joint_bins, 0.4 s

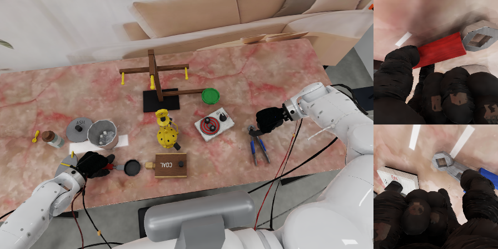R joints -23 -31 -17 -50 -109 -23 -80, 379 -384 59, -17 3 -98, -13 -99 -1, 35, tips 7 -122 201, 5 -172 200, 8 -122 130, 21 -121 123, 31 -118 111. L joints 101 -29 -60 -97 53 -12 8, 343 248 16, -12 -48 -87, 98 -21 -2, 17, tips -2 126 186, -6 161 189, -1 122 125, 9 123 120, 18 125 100. Camera 78 -32 914, 40 -7 -91, -17 -99 0

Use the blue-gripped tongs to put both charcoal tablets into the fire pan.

131 136 124 112 118 128 125 149 121 135 131 123 120 130 128 128 128 128 128 128 128 128 128 128 128 128 128 128 128 128 0 128 128 128 128 128 128 128 128 128 128 128 128 128 128 128
